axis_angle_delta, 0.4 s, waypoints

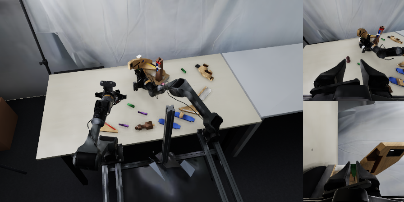R 533 67 113, 92 40 2, -3 2 100, 15. L 245 226 264, 84 -22 -50, -27 -96 -2, 37. Camera -560 166 1146, 62 -12 -78, -18 -98 0

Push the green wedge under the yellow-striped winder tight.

right position: -0.1 0.5 0.0; rotation: 0.80 0.07 -0.60 15.7; gripper: 0.0
left position: -0.1 0.1 -0.6; rotation: 0.06 0.97 0.25 1.2; gripper: 3.7
